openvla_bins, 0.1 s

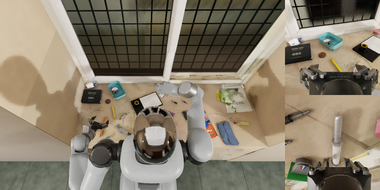R 335 -64 1516, 59 -5 81, -62 -67 41, 38. L -298 170 1201, 22 -40 89, 96 24 -13, 102. Camera 1309, -2 -50 -86

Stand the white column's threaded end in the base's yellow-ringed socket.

128 129 128 128 128 129 93 128 128 128 128 128 128 255
